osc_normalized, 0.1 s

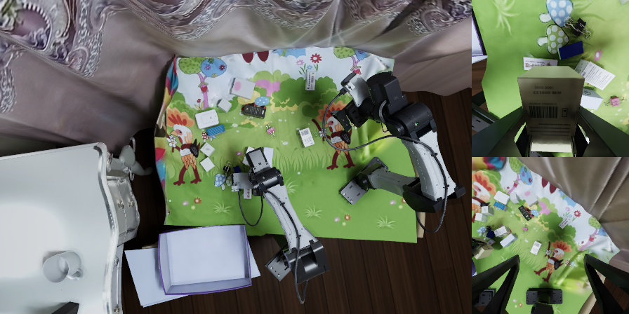R 276 -239 327, 50 -1 -86, -1 -100 0, 98. L 287 96 103, 4 5 -100, 77 -64 0, 43. Camera 335 159 1288, 6 -6 -100, -70 -71 0

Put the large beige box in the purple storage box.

[0.000, 0.000, 0.000, 0.000, 0.000, 0.000, -1.00, -0.019, 0.088, 0.003, -0.004, -0.001, 0.005, 0.25]
